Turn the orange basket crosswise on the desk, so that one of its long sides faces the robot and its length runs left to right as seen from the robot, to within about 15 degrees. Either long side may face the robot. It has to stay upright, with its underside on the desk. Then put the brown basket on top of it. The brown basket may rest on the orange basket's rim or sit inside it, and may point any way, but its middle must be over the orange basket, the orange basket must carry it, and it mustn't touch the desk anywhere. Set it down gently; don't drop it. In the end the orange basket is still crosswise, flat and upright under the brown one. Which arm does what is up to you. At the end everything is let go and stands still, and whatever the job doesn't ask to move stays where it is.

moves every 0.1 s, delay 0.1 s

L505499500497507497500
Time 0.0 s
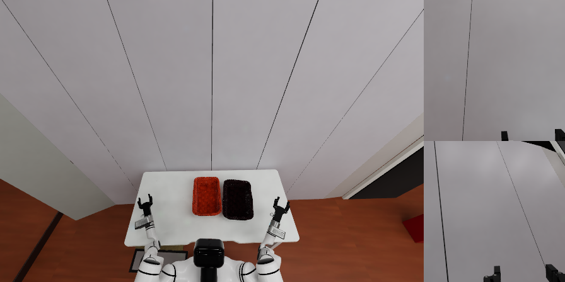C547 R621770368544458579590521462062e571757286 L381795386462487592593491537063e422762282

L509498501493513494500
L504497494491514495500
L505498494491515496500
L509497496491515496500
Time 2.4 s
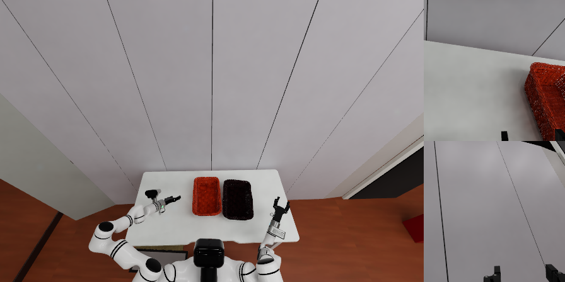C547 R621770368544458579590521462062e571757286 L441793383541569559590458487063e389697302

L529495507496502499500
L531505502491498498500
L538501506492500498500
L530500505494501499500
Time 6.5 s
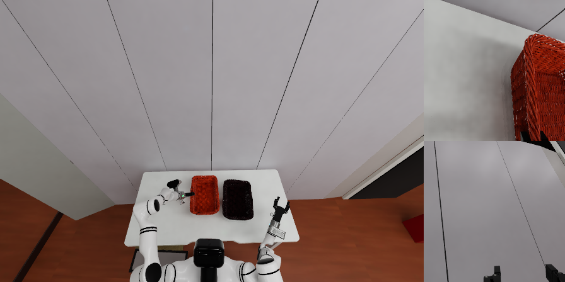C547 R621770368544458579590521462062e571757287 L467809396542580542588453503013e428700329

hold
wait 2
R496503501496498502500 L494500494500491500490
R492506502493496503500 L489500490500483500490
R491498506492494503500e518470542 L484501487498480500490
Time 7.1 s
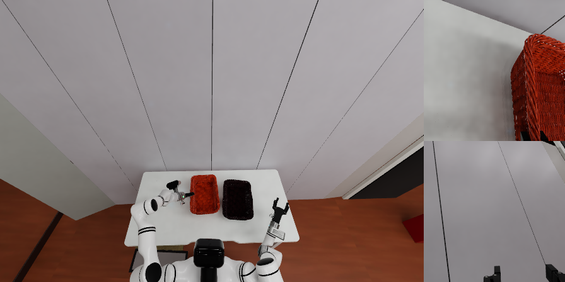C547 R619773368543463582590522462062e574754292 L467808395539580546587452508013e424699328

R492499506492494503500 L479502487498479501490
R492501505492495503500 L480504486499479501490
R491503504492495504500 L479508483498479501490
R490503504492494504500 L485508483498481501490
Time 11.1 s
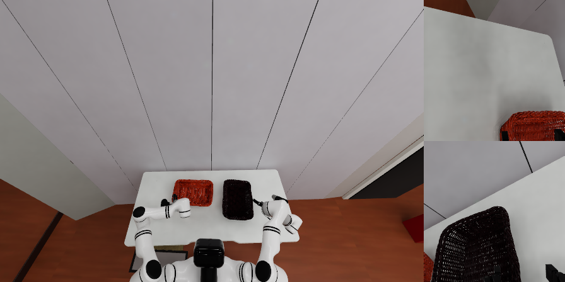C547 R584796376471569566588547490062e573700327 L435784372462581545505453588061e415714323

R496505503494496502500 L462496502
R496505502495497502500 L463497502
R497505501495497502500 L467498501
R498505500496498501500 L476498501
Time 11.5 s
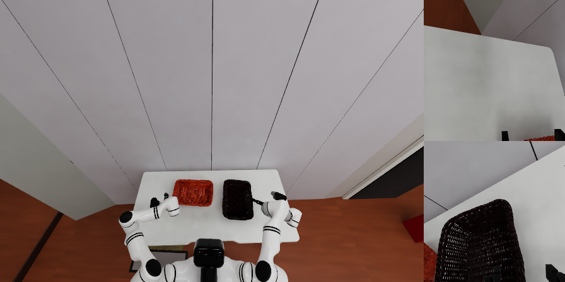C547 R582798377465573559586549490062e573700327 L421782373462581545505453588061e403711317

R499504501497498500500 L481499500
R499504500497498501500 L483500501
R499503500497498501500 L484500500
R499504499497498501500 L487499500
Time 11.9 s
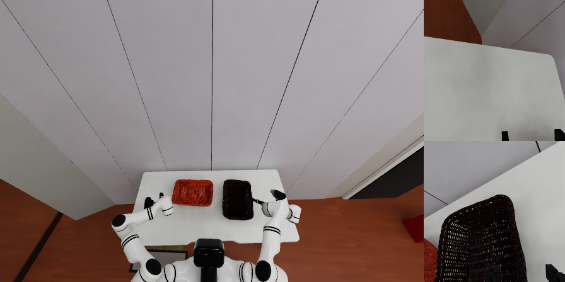C547 R581799378462575555586550490062e574701327 L414782373462581545505453588061e398709313

R499503500 L489500500
R500503499499499501500 L491500500
R499502500498499501500 L491500500
R499502500 L491500500
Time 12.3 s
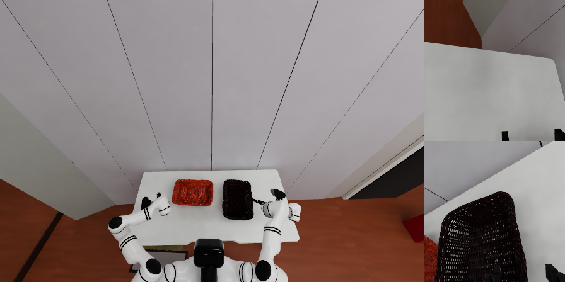C547 R581800378460576552585551490062e575702327 L410782374462581545505453588061e396708311

R499502500499499500500 L491500500
R500502499 L494500500
L497500500
hold
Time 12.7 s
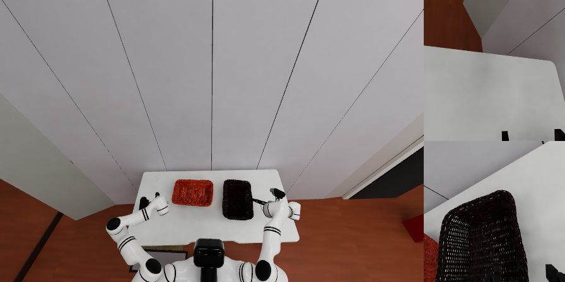C547 R581800378460576551585552491062e575703327 L408782374462581545505453588061e394708309

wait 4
R496512506499499500500
R492523512499498500500
R487528513
R486527514500498501500
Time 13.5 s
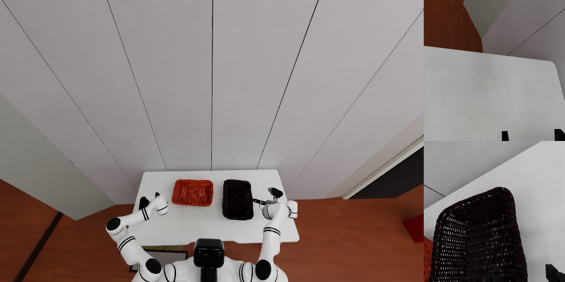C547 R579806382459577549586551491062e575708326 L407782374462581545505453588061e394708309

R486524514500498501483
R488521511500499500482
R493512505500500500460
R497504501500500500460
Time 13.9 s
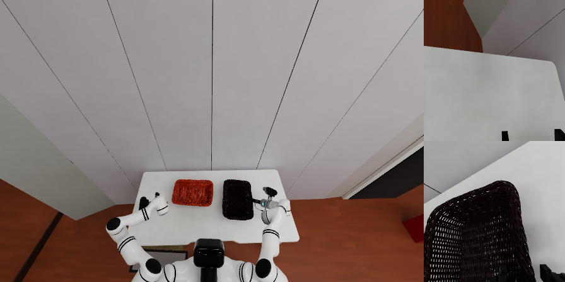C547 R574815387458577549586551493041e576717324 L407782374462581545505453588061e394708309

R500500501500500500466
R499499501500500500484
R499498501500500501489
R498498502500500501489
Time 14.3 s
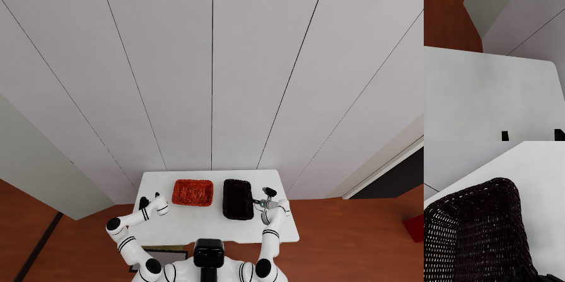C547 R574816387458577548586551492012e575718324 L407782374462581545505453588061e394708309

R499499501501500500489
R500488500
R498476502
R496464505
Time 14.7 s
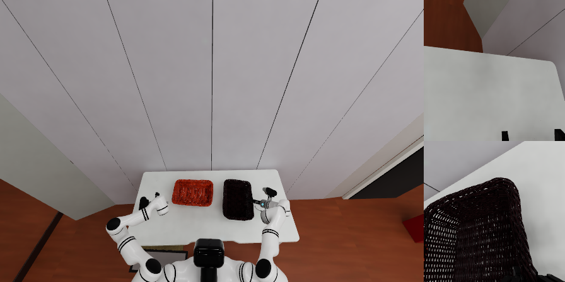C547 R574813386459577548586551492012e574715325 L407782374462581545505453588061e394708309

R495461504
R492460504
R488461504
R484466505
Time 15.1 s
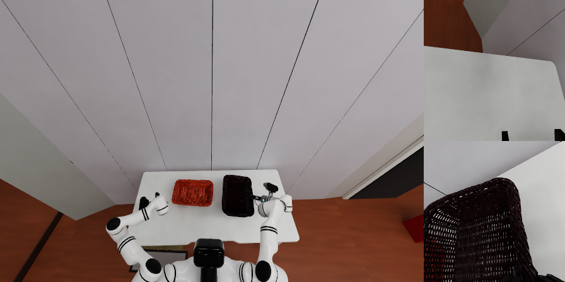C547 R572799387459577549586551492012e569703328 L407782374462581545505453588061e394708309

R482471505
R488484503
R496494502
hold
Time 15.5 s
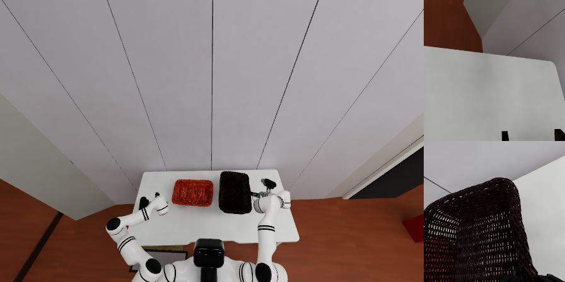C547 R566790388458577549586551493012e562694329 L407782374462581545505453588061e394708309

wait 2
R486498502
R471497505
R471497505
R472498504500499500490
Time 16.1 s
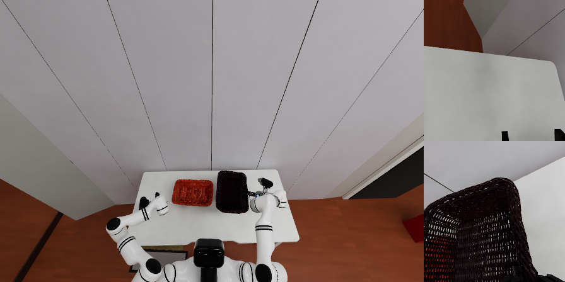C547 R560789389458577549586551492012e557693330 L407782374462581545505453588061e394708309

R469499505
R460498506500498500490
R462498506
R462499505499499499490
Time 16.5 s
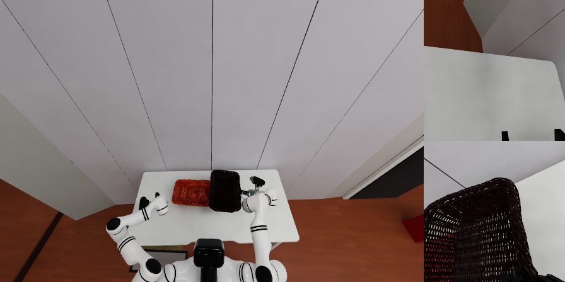C547 R547788391459577548586550493012e547691329 L407782374462581545505453588061e394708309

R462499505
R462499505
R463499505
R463500505500499499490
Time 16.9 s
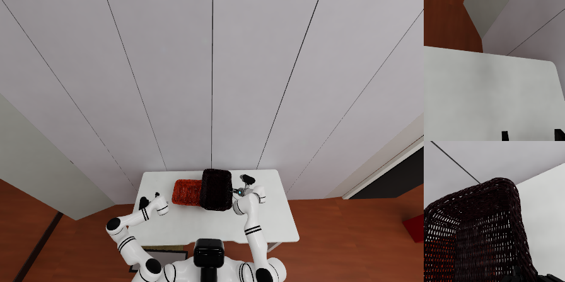C547 R532788394459578547586550492012e536689326 L407782374462581545505453588061e394708309

R463500505
R462500505
R462500505500499499490
R462500506
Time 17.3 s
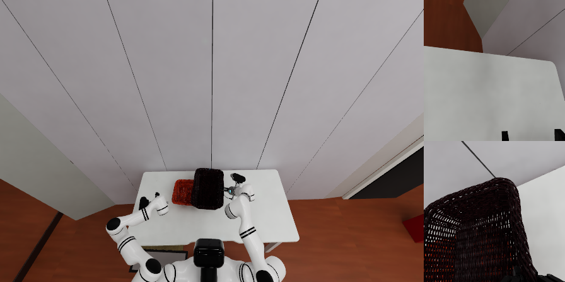C547 R518788396460579547587549492012e527689323 L407782374462581545505453588061e394708309

R462501505
R463502504500498499490
R466504504
R470504504
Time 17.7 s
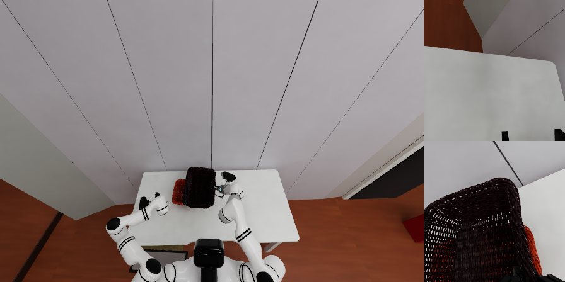C547 R503788398460579546587548492012e520691319 L407782374462581545505453588061e394708309

R476505502
R480504502
R485504501
R490506501
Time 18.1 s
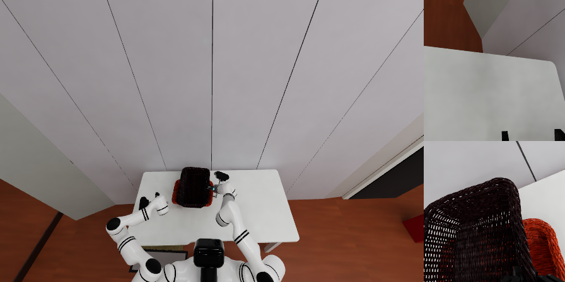C547 R493790399460579546587548493012e518694318 L407782374462581545505453588061e394708309

R494508501e504500503
R497508500e505499504
R499505502
R498505503
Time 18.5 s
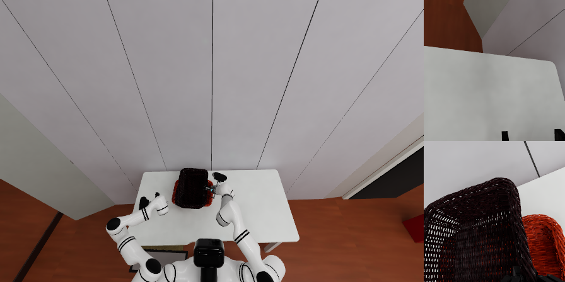C547 R491792400460579546588548493012e518695318 L407782374462581545505453588061e394708309

R497508500
R497507500
R498504500
hold
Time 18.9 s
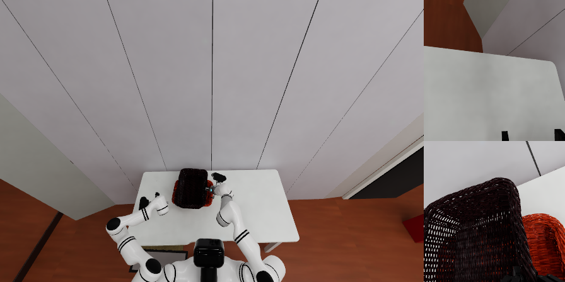C547 R490794400460579546587548493012e518697319 L407782374462581545505453588061e394708309

hold
hold
R501501501500500499529
R500500500500500499529
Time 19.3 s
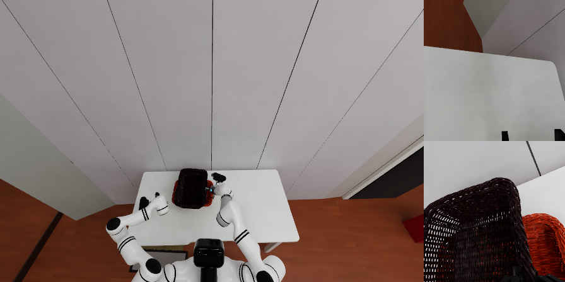C547 R490794400460579546588548493014e518697319 L407782374462581545505453588061e394708309

R501501500501500499522
R501501499500500500505
hold
hold
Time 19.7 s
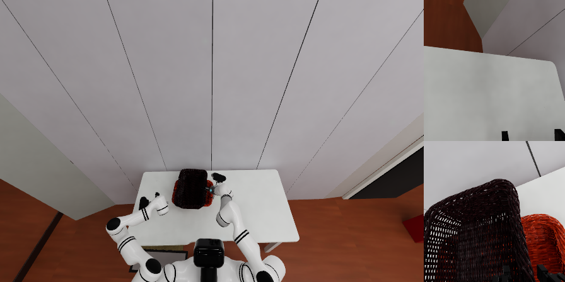C547 R490795400461579547588547494039e518698318 L407782374462581545505453588061e394708309

hold
R508486493500500500523
R516472485500500500523
R520462486501500501514
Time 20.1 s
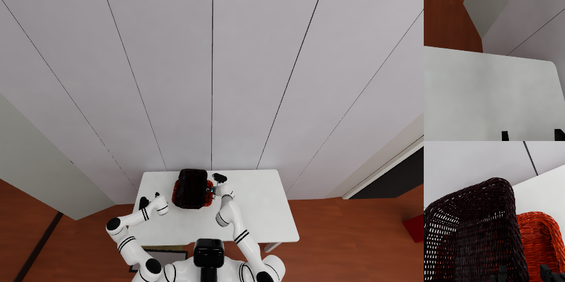C547 R493792397461580546588547494053e518693318 L407782374462581545505453588061e394708309

R522461487
R526466492
R529470497
R518484499
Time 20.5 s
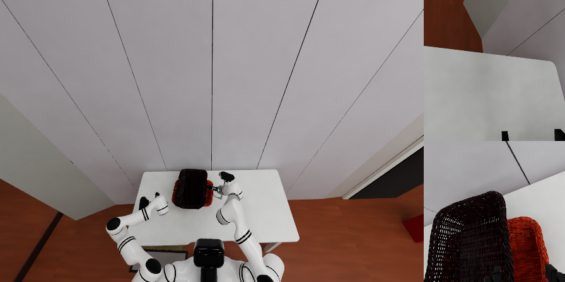C547 R503778392460579546588547494061e518681315 L407782374462581545505453588061e394708309

R504494501
R498499499
hold
hold
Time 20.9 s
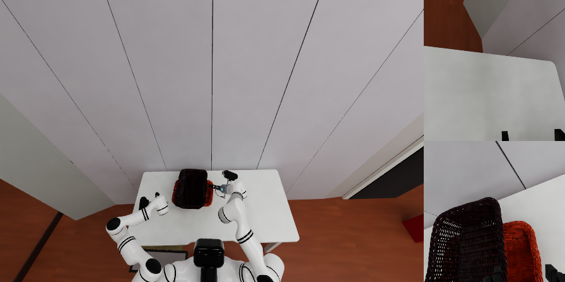C547 R506775392460579546588548494061e520678316 L407782374462581545505453588061e394708309

hold
hold
hold
hold
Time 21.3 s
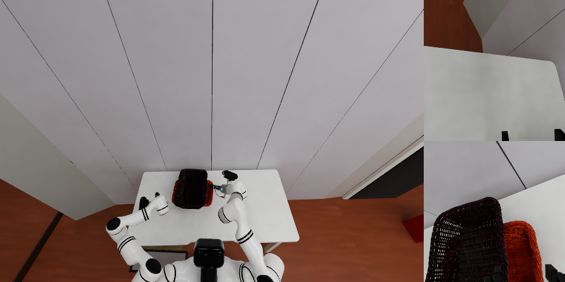C547 R506775392460579546588548494061e520678315 L407782374462581545505453588061e394708309

hold
hold
hold
hold
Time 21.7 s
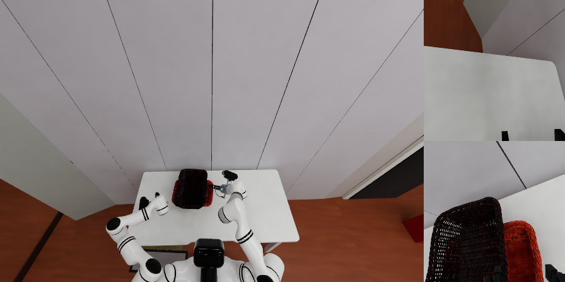C547 R506775392460579546588548494061e520678315 L407782374462581545505453588061e394708309

hold
hold
hold
hold
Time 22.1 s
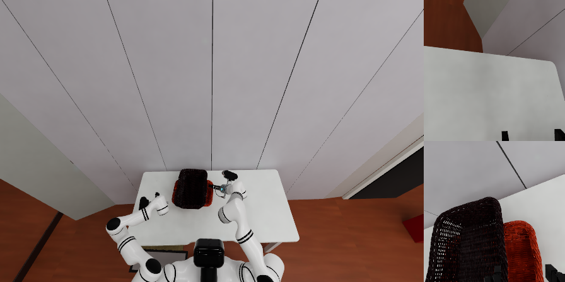C547 R506775392460579546588548494061e520678315 L407782374462581545505453588061e394708309

done
